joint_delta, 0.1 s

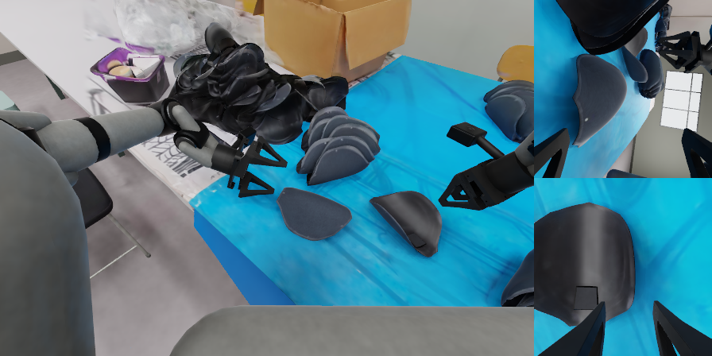R joints -68 90 -76 -120 75 43 -13, 388 -294 91, 29 27 -92, 47 -88 -11, 37. L joints -53 39 -58 -72 95 68 -49, 454 44 78, -20 -94 -27, -6 -26 96, 89. Torso joints 520. Base. Camera 64 59 483, 69 0 -72, 1 -100 0

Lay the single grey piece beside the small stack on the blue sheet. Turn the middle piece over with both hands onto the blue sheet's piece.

R504495499502500496505499 B500500500
